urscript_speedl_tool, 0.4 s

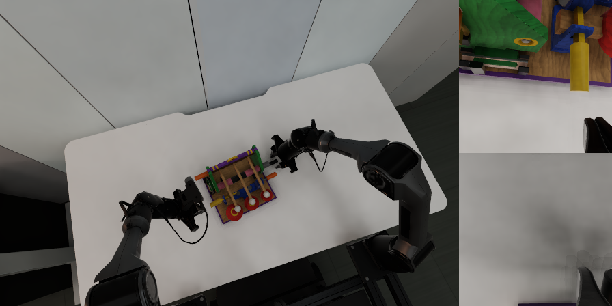R 178 886 253, -23 97 -12, 43 -1 -90, 36. L -92 831 70, 56 83 3, 49 -30 -82, 0. Camera 916, 0 95 31, 100 0 0

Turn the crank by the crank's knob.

speedl(in_tool([-0.001, 0.002, 0.008, 0.00, 0.00, 0.00]), a=5) # right
rq_move(165) # right
speedl(in_tool([0.000, 0.000, 0.000, 0.00, 0.00, 0.00]), a=5) # left
rq_move(255) # left
